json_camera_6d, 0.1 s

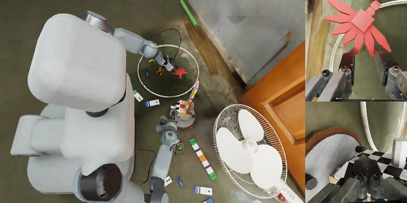R 150 77 1247, 20 -49 85, 13 -84 -52, 0. L 174 -236 1283, 66 30 69, -66 66 35, 26. Camera 1290, 0 -38 -93
{"right": {"position": [0.150, 0.077, 1.247], "rotation": [-0.971, -0.216, 0.106, 0.131, -0.845, -0.519], "gripper": 0.000}, "left": {"position": [0.174, -0.236, 1.283], "rotation": [0.352, 0.687, -0.636, -0.664, 0.662, 0.348], "gripper": 0.026}}

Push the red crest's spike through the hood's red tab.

{"right": {"position": [0.150, 0.077, 1.247], "rotation": [-0.971, -0.215, 0.106, 0.131, -0.845, -0.519], "gripper": 0.000}, "left": {"position": [0.169, -0.218, 1.256], "rotation": [0.228, 0.762, -0.606, -0.666, 0.576, 0.474], "gripper": 0.000}}
